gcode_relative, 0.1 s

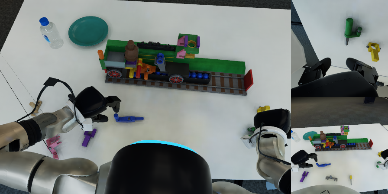R 229 -350 91, 2 -63 -78, 97 22 -15, 34, tips -16 58 133, -16 99 130, -51 38 63. L 226 154 78, 9 -38 -92, 63 -69 35, 29, tips 5 61 127, 6 97 133, 43 37 57. Camera -4 10 699, 44 6 -90, 14 -99 0

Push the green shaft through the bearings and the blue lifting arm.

T1 G91 G1 X0.0 Y0.0 Z0.0 A0.0 B0.0 C0.0 S39.8
T2 G91 G1 X0.0 Y0.6 Z-0.1 A-1.3 B1.7 C3.4 S36.0
